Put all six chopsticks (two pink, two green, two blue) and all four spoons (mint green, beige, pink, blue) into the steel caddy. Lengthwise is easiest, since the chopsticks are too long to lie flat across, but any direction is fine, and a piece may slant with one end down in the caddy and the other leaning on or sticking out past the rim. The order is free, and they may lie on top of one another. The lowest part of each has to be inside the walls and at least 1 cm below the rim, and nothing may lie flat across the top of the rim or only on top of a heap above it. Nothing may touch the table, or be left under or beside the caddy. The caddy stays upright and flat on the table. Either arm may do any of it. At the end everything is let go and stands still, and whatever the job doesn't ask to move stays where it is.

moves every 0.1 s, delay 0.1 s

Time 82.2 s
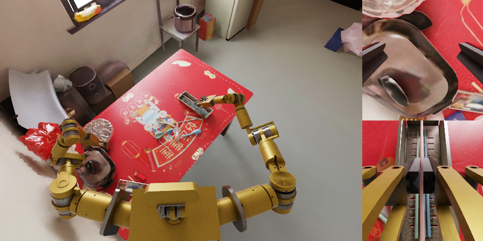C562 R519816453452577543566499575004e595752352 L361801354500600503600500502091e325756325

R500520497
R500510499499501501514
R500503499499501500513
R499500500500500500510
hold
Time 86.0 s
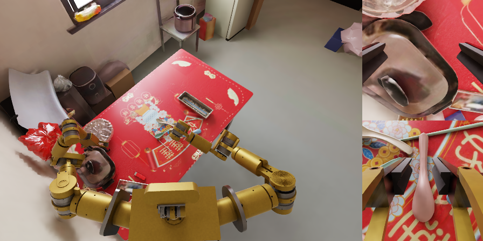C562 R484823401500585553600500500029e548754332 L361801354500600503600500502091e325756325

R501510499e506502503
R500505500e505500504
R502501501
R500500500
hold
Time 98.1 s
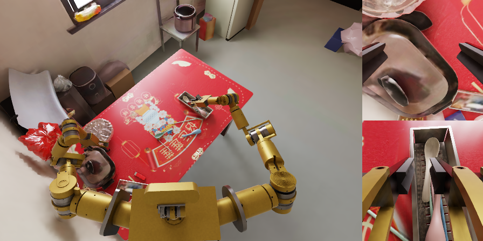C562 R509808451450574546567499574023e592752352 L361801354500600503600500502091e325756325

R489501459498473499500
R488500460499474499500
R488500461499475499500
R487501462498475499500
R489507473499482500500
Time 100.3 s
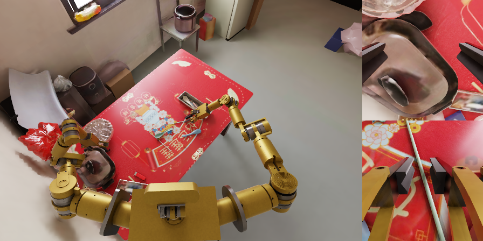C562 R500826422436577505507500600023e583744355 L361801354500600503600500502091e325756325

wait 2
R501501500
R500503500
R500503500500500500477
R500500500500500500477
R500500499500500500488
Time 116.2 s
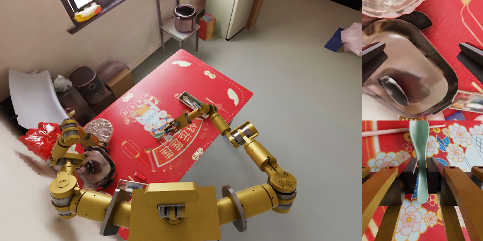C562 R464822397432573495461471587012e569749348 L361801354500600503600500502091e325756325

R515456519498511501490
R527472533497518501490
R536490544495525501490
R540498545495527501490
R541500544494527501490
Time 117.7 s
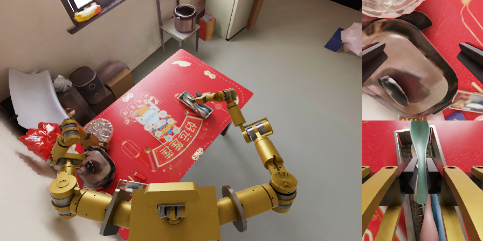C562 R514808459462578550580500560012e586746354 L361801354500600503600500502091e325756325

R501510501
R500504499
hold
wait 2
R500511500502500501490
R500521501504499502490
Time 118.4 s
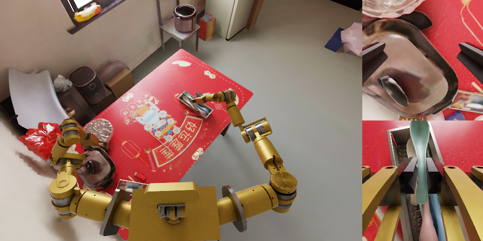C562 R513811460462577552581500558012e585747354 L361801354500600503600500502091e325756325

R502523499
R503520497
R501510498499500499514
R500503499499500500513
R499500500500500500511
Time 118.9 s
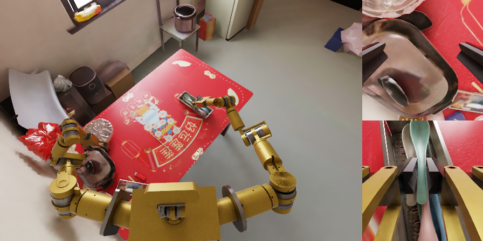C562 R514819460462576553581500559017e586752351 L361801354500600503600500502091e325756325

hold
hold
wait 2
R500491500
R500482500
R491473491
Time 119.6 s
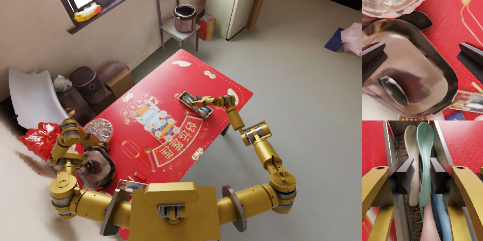C562 R514817459461576552581500559023e586752352 L361801354500600503600500502091e325756325

R484468481500498500500
R474481468501496500500
R467494459501497500500
R463502452500496499500
R462502452500495500500
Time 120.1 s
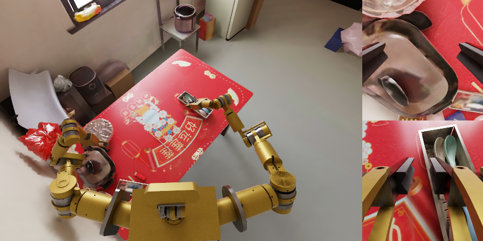C562 R502807444460576551579500561023e587755350 L361801354500600503600500502091e325756325

R461501453500495500500
R462502452500496499500
R460501452500496500500
R460501452500495500500
R461500451500495500500
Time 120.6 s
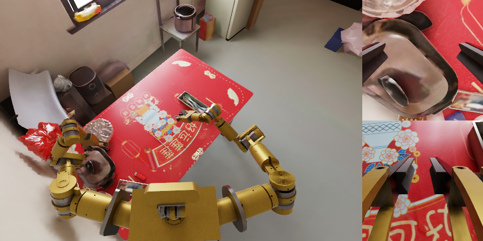C562 R483807419457576548574500567023e581761345 L361801354500600503600500502091e325756325

R460500451500496500500
R460500451500496500500
R459499450500495501500
R461500452500495500500
R462502453499496500500
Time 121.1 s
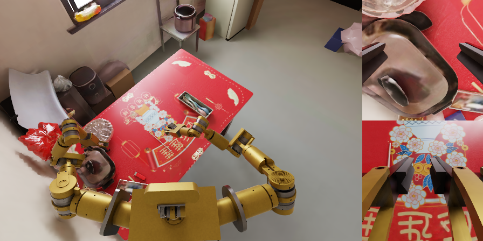C562 R464808394454576545570500572023e569764339 L361801354500600503600500502091e325756325

R469508463499497501500e478507483
R479515473
R490517485
R497515495
R500509499
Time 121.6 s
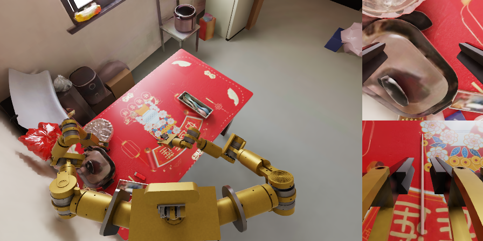C562 R453813379451576543567501574023e562767332 L361801354500600503600500502091e325756325

R501503499
hold
hold
R500512501501499499500
R500523501
R502525499
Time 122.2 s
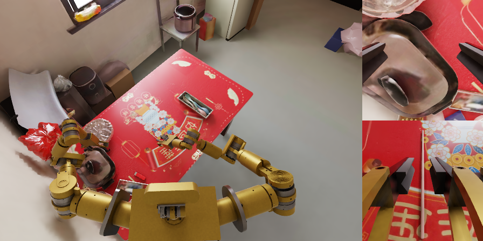C562 R453817380451576543567500575023e562769330 L361801354500600503600500502091e325756325

R502523499
R501517499
R501511499
R501505500
R501502500
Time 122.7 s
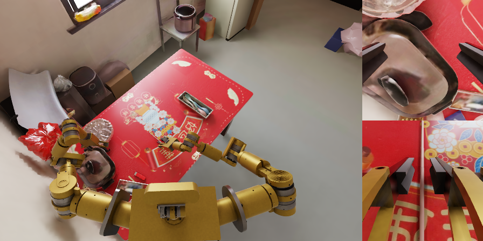C562 R453826379452576543567500575023e564772328 L361801354500600503600500502091e325756325

hold
hold
hold
R500500500500500500477
R500500500500500500477
R500500500500500500488
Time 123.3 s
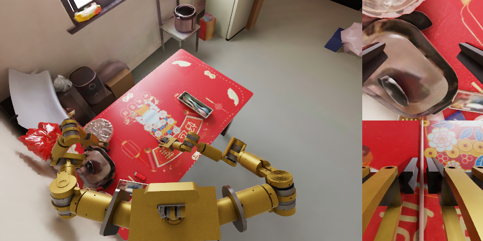C562 R453826379452576543567500575008e564772328 L361801354500600503600500502091e325756325

hold
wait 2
R500486500
R500473500
R508462512
R517455522
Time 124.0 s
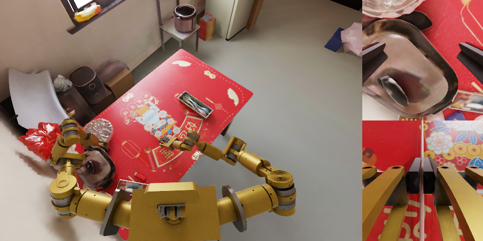C562 R455820379452577542566500575004e565770330 L361801354500600503600500502091e325756325

R530471536
R538489545
R545498548
R546499548500500500497
R545499548
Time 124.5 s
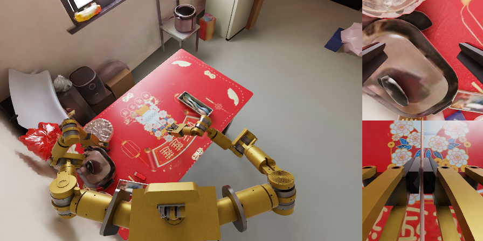C562 R470810398451577542565500576004e576765340 L361801354500600503600500502091e325756325

R546499548
R546499548
R545498547
R545498547
R545498547
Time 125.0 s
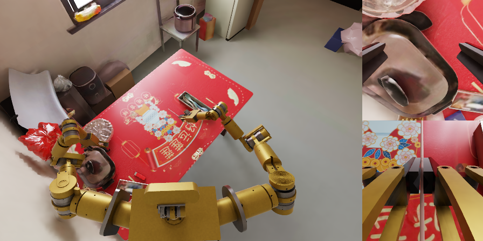C562 R492810423451577541565500576004e591760347 L361801354500600503600500502091e325756325

R544498546
R544498545
R542501543
R538501541500500500497
R524510524
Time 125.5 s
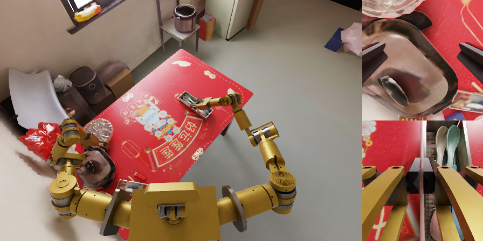C562 R514810447451577541564499577004e597753352 L361801354500600503600500502091e325756325

R510517509
R501511502
R500504499
hold
hold
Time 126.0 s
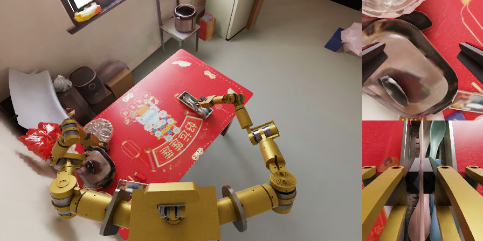C562 R518814451451577542565500576004e596751353 L361801354500600503600500502091e325756325

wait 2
R499503498500496501497
R497508495500493501497
R499510497499496500497
R500510499
R499505500500500500514
R499502499500500500513
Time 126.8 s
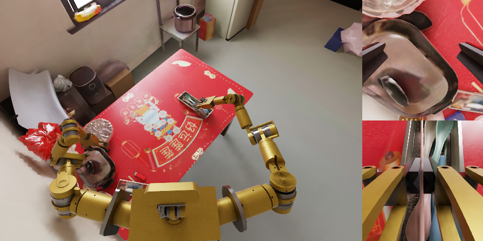C562 R518818450448577538560500580004e595751353 L361801354500600503600500502091e325756325

R500500499500500500510
hold
hold
hold
hold
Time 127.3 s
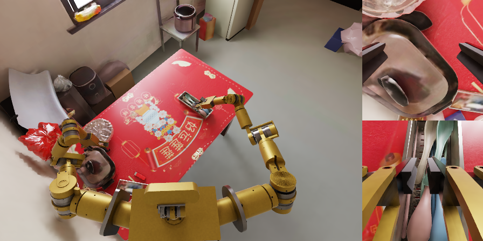C562 R517818450448576538559500580015e595751353 L361801354500600503600500502091e325756325

hold
hold
hold
R500492500
R500484501
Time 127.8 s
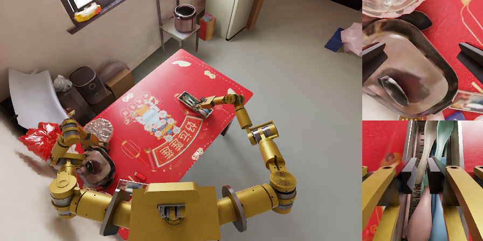C562 R517817450448577538560501580015e597751353 L361801354500600503600500502091e325756325

R507469496500500500540
R514454490500500500540
R533465479501499499540
R547478471502500499523
R555487466501500499511
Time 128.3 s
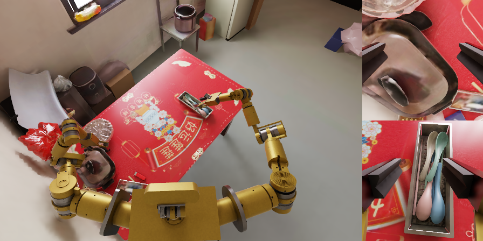C562 R525800443447576538559501581062e608750352 L361801354500600503600500502091e325756325

R557490464
R554490467
R551491469
R539494478
R528497485
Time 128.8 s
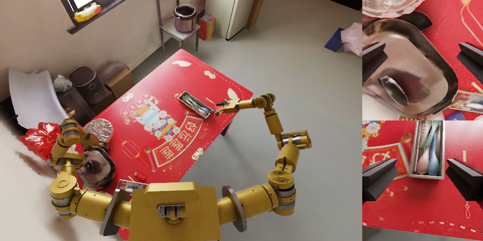C562 R550793426447576538559501581068e635752342 L361801354500600503600500502091e325756325

R515499493
R506501499
hold
hold
hold
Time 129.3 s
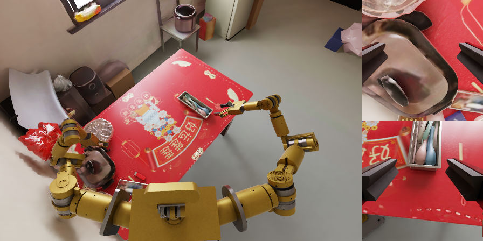C562 R555792423448576538559500581068e641751339 L361801354500600503600500502091e325756325

hold
hold
hold
hold
hold
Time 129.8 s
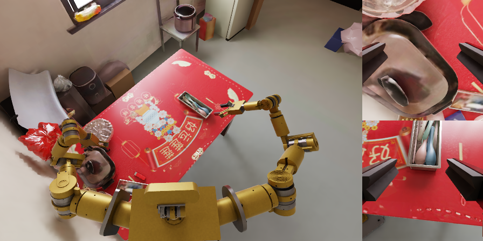C562 R555792423448576538559500581068e641751339 L361801354500600503600500502091e325756325

hold
hold
hold
hold
hold
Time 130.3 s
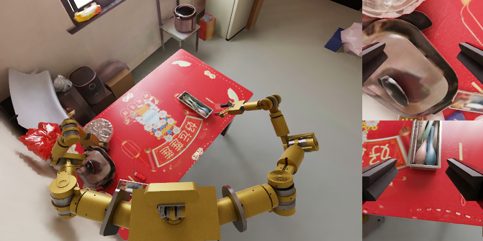C562 R555792423448576538559500581068e641751339 L361801354500600503600500502091e325756325

done
